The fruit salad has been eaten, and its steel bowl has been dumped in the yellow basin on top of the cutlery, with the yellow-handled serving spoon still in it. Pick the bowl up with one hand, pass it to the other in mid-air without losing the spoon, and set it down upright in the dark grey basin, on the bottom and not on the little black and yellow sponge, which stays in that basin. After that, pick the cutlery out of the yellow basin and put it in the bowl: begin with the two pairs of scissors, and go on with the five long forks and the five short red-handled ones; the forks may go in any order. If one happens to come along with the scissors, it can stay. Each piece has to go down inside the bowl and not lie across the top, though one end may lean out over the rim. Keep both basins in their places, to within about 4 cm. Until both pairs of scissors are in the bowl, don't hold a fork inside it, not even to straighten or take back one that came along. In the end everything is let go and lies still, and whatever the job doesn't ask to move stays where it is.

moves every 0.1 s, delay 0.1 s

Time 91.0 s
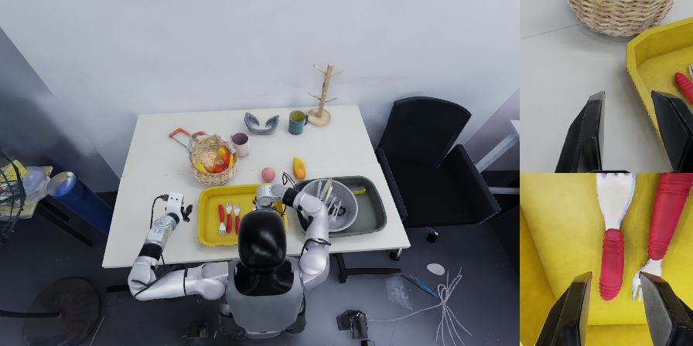C557 R504756373503600506400503500031e542698349 L429737375520559578597498477032e421695295

R502516502
R502510501
R502506501
R502504500
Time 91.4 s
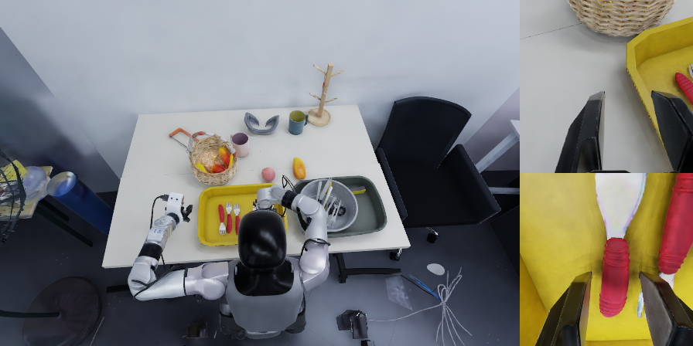C557 R504761374502600507400502501031e541701349 L429737375520559578597498477032e421695295

R502504499499500499469
R502503499499500499469
R502503499500500500482
R502503499500500500482
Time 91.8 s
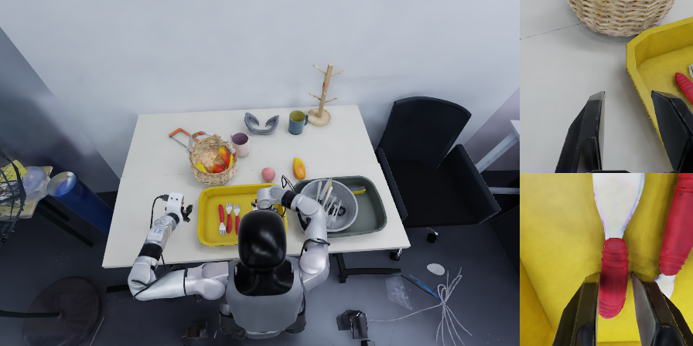C557 R504761374503600507400503500019e540701349 L429737375520559578597498477032e421695295

R502503499500501500482
R502503499
R501502499
R501502499
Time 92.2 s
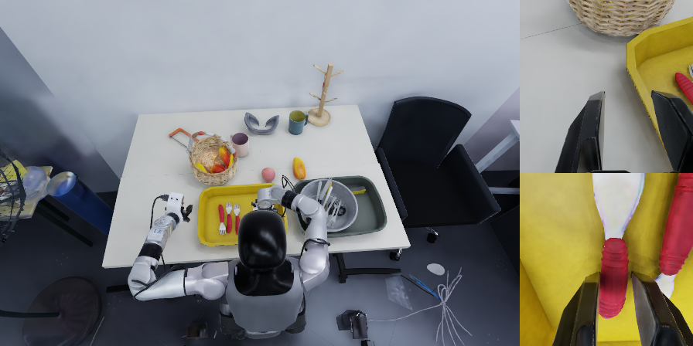C557 R504761374502600508400502500019e541701349 L429737375520559578597498477032e421695295

R501502499
R501502499
R501502499
R501502499
R501502499
R501502499
R501502499
R501486499
R501471499
R505448498
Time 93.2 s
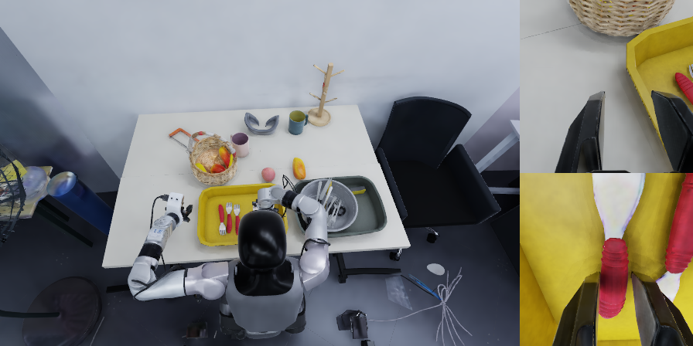C557 R506760374504600508400504502019e542700349 L429737375520559578597498477032e421695295

R506434498
R528442497502502501490
R543455495504506501490
R558471495506509499490
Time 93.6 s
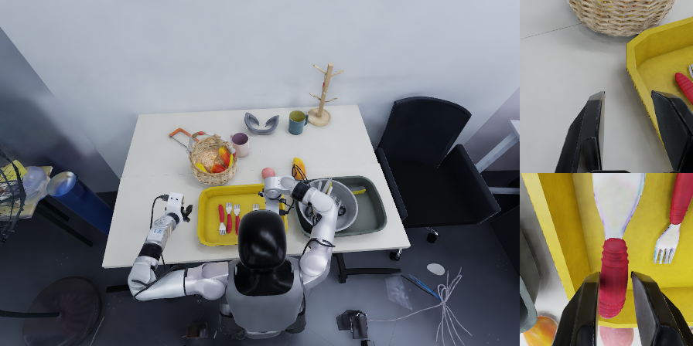C557 R515742375506599509400505506019e551690347 L429737375520559578597498477032e421695295

R560480496508509500490
R562486498509508499490
R565488499509508498490
R564488500509508498490
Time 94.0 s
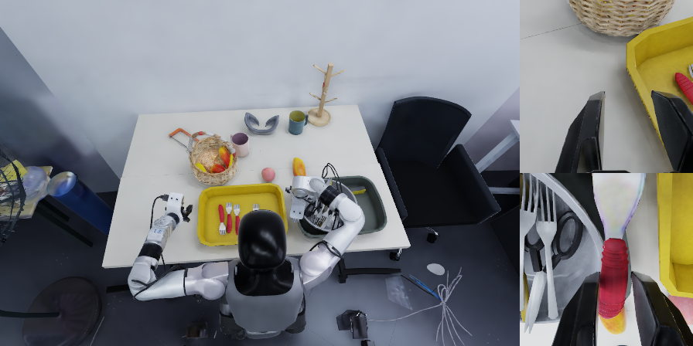C557 R539736375510598516403506522019e568686337 L429737375520559578597498477032e421695295

R565488500510509498490
R567488501510509498490
R569488502510510498490
R562489503508509498490
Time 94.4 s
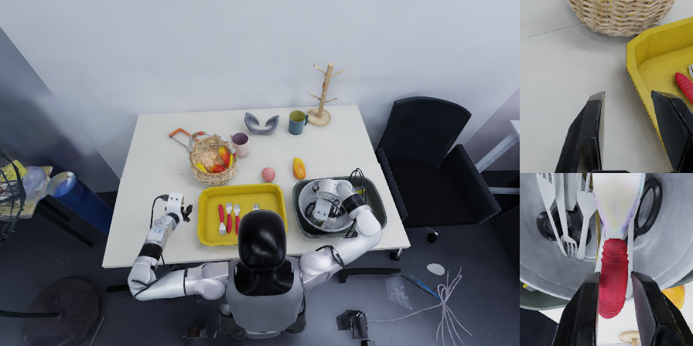C557 R563733375515596525406506535019e576684326 L429737375520559578597498477032e421695295

R556491502507508498490
R540505502506505499490
R530518501504504500490
R515530502503502500490
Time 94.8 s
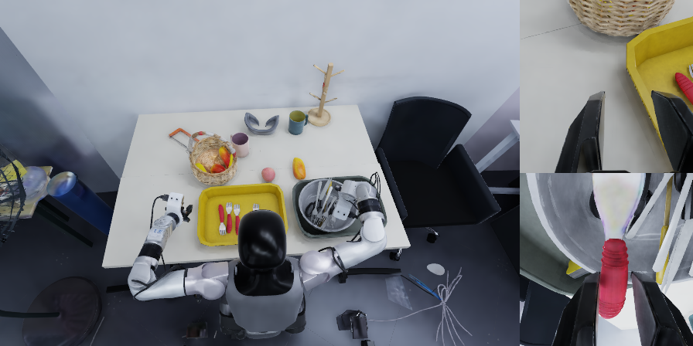C557 R581734376519594530410505543019e578684322 L429737375520559578597498477032e421695295

R507534503
R501533503
R498529504
R500515504
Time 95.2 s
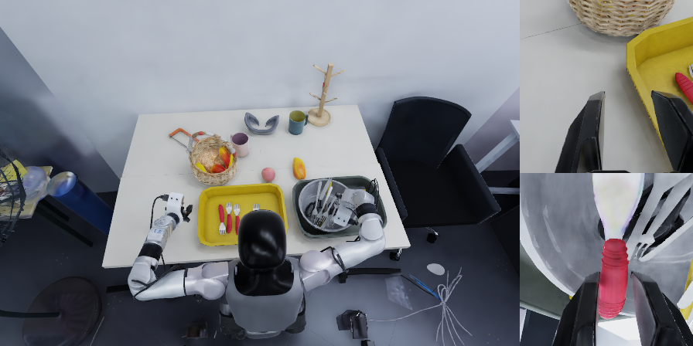C557 R583746375520593530411505545019e579687322 L429737375520559578597498477032e421695295

R500505503
R501498502
R500498502
hold
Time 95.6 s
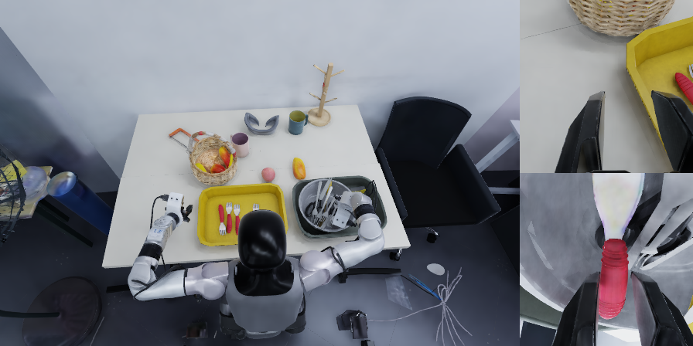C557 R583749376520593531411504545019e579689323 L429737375520559578597498477032e421695295

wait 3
R500499501500500500515
R500499501500500500515
R500498501500500500513
hold
R494486500
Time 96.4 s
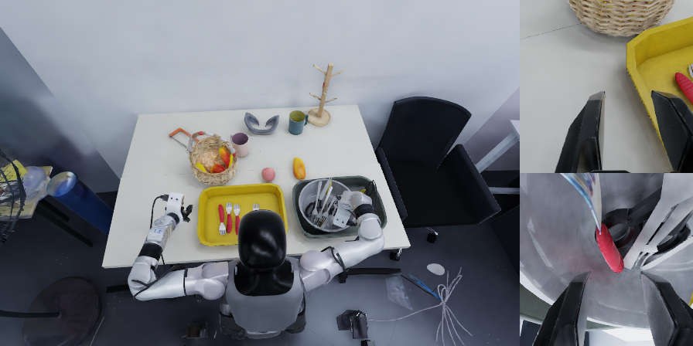C557 R583749376520593531411504545033e579688323 L429737375520559578597498477032e421695295

R490474499500499500500
R469475496498496502500
R452485492496493503500
R434494491494490503500
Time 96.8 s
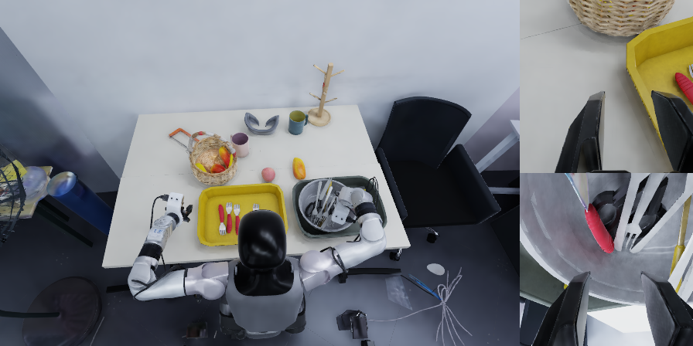C557 R578741376520593531410505543033e579686322 L429737375520559578597498477032e421695295

R426495491494489503500
R421496490494489503500
R420496489494489503500
R422495488494490503500
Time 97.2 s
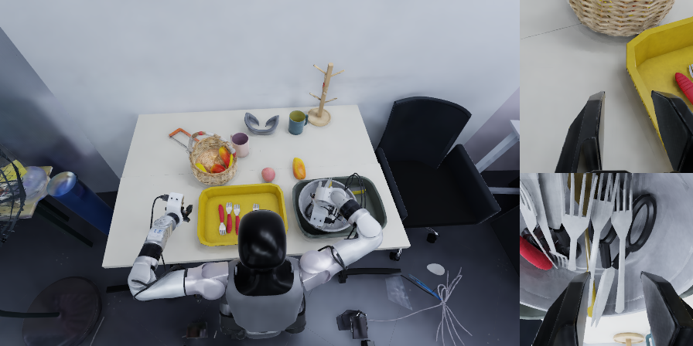C557 R550739372513595527404506528033e575687328 L429737375520559578597498477032e421695295

R423495488494490503500e475511536
R424495488493491502500e468509538
R424494489494490503500
R427494489494491502500
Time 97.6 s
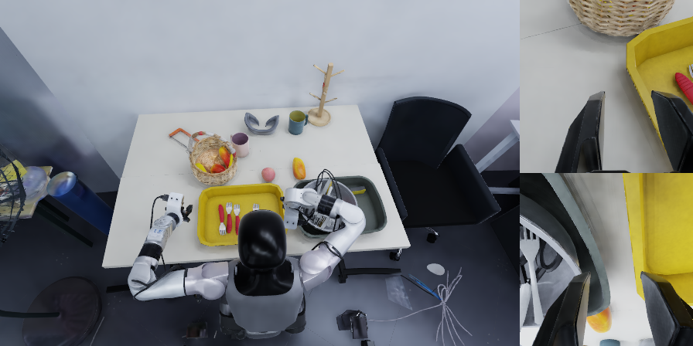C557 R522737367507597522401505512033e563690340 L429737375520559578597498477032e421695295

R430497490494492502500
R437513494495494501500
R446528497496496501500e449507515
R469539502e466510508
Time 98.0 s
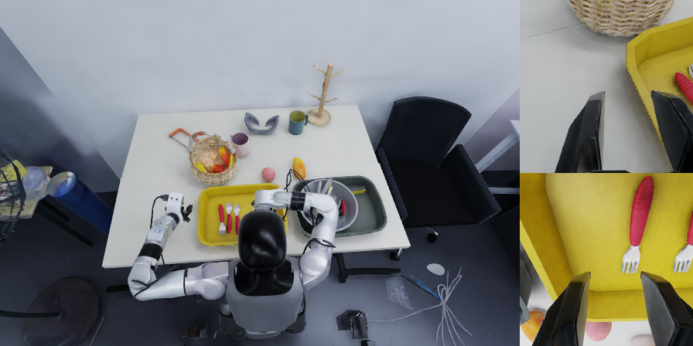C557 R501739363504599516400503502033e548692348 L429737375520559578597498477032e421695295

R488543505
R500529504
R500513502
R500502502
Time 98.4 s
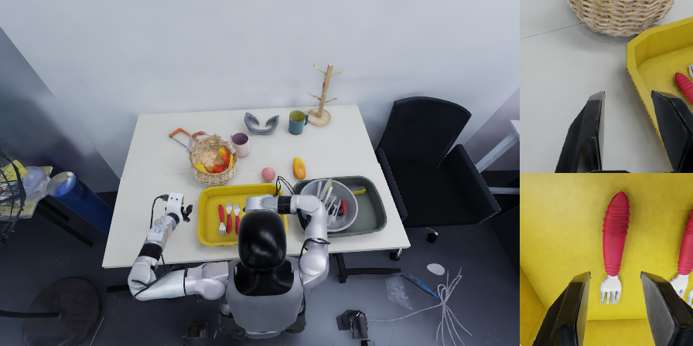C557 R496751364504599514400504502033e540696349 L429737375520559578597498477032e421695295

hold
hold
hold
hold
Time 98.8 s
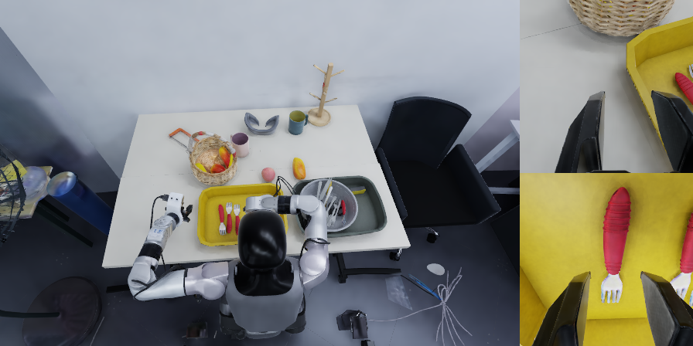C557 R496751364504599515400504503033e540696349 L429737375520559578597498477032e421695295

hold
R499512500
R499524501501501501500
R500528502
R501524504
R501515503
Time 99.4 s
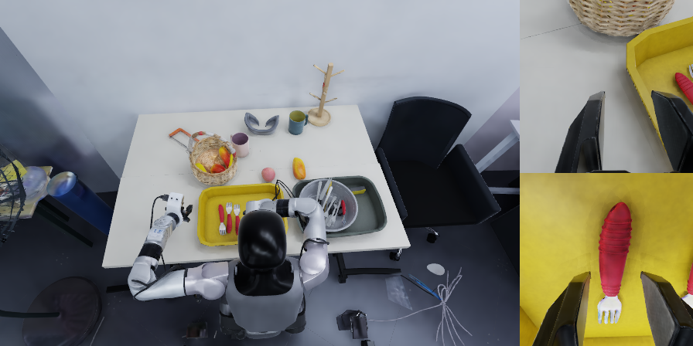C557 R495759364503599515400503503033e539700349 L429737375520559578597498477032e421695295

R501510502
R501505502
R501503501
R501502501500500500467
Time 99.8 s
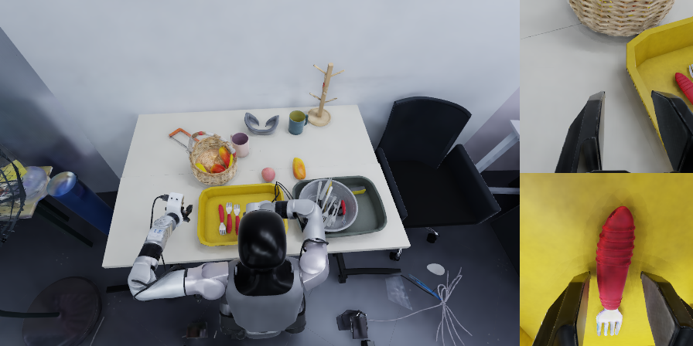C557 R495762364503599516400503503033e538702349 L429737375520559578597498477032e421695295

R501502500500500500467
R501502499500500500480
R501502499500500500481
R501502500500500500481
R501502500500501500481
R501502499
R501502499
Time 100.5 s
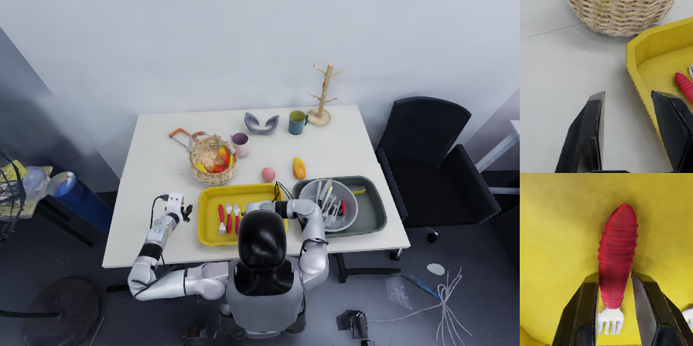C557 R495762365503599517400503503020e538702349 L429737375520559578597498477032e421695295

R501502499
R501502499
R501502499
R501502499
R501502499
R501502499
R501502499
R502487499
R503472499
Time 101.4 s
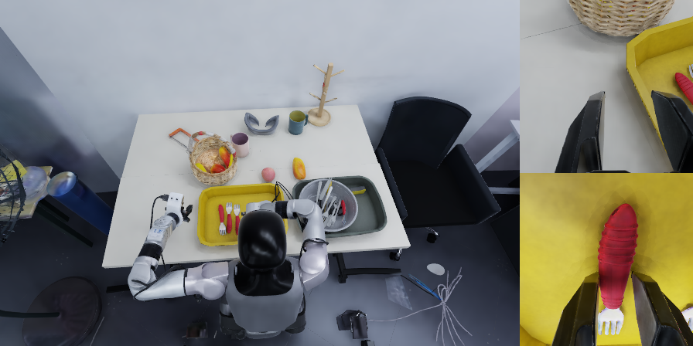C557 R495762365503598517400502504020e539701349 L429737375520559578597498477032e421695295

R514453500498502501490
R520443502498503504490
R539451503495508507490
R547462503494511509490
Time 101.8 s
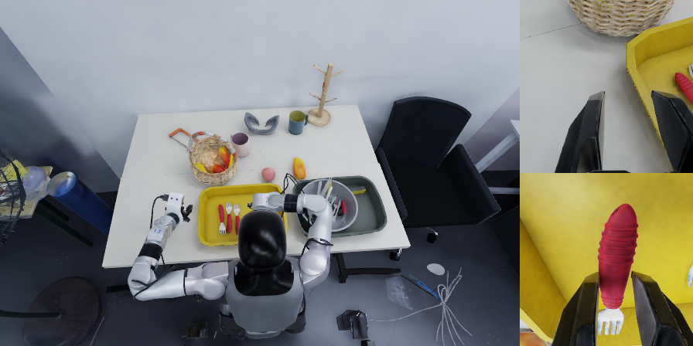C557 R503748368503599516400501510020e547694348 L429737375520559578597498477032e421695295

R556471505493513510490
R556477505493513511490
R557479506493513512490
R557478509494514512490
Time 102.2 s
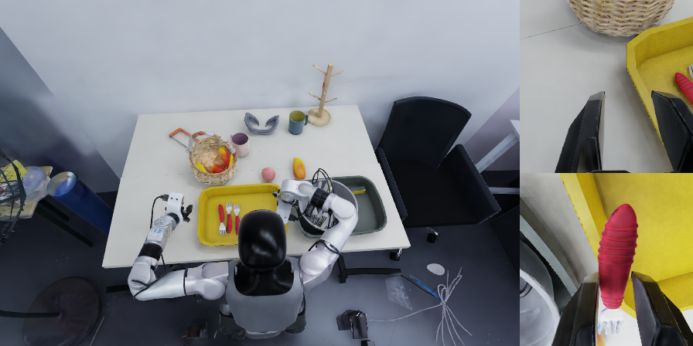C557 R525739371496600508404494528020e564689341 L429737375520559578597498477032e421695295

R554485510495513512490
R552492510495513511490
R540510508497509508490
R528523507499504505490
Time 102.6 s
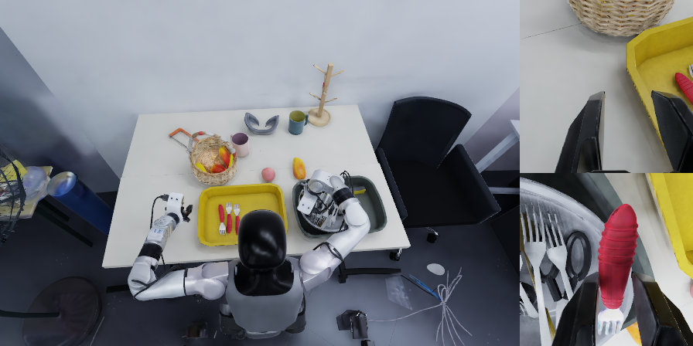C557 R544736375486599502412486545020e570689335 L429737375520559578597498477032e421695295

R513527505
R506524504
R502512503
R502505502
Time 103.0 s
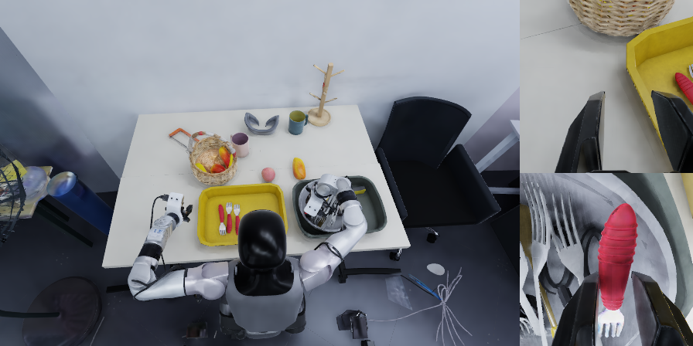C557 R549746376483598501413484547020e570693336 L429737375520559578597498477032e421695295

R500498502
R499498502
R499497501
R499497502
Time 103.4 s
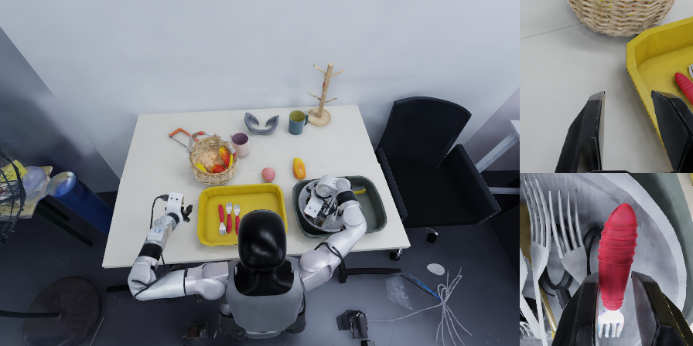C557 R550747377483599502413484547020e570694336 L429737375520559578597498477032e421695295

R500497501
R499497501
R499498501
hold
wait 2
